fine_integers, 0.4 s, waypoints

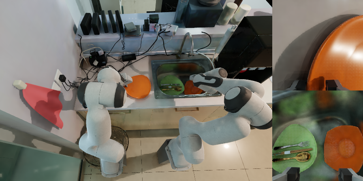R 485 -501 70, 39 15 -91, -17 -96 -24, 49. L 523 120 22, 2 -41 -91, 7 -91 41, 21. Camera -143 48 1095, 50 -2 -87, -9 -100 -2
48474,-50125,6951,-28695,3237,-5564,4861,52323,11960,2200,27194,1090,113,2140

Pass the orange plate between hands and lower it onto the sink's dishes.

46649,-46917,9577,-26397,3516,-4412,6195,52445,11916,2323,27136,1088,92,0
